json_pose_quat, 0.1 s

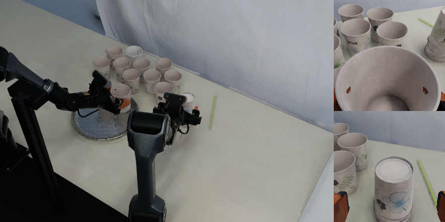R 418 -160 137, 90 23 -37, 25 -97 0, 91. L 339 48 145, 85 -30 -44, -33 -94 0, 65. Camera -496 -666 1215, 59 36 -72, 53 -85 0
{"right": {"position": [0.418, -0.160, 0.137], "rotation": [0.070, -0.822, -0.106, -0.555], "gripper": 0.091}, "left": {"position": [0.339, 0.048, 0.145], "rotation": [0.089, 0.837, -0.143, 0.520], "gripper": 0.065}}

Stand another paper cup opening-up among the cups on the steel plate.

{"right": {"position": [0.430, -0.157, 0.134], "rotation": [0.069, -0.822, -0.104, -0.555], "gripper": 0.092}, "left": {"position": [0.341, 0.047, 0.129], "rotation": [0.090, 0.835, -0.142, 0.523], "gripper": 0.061}}
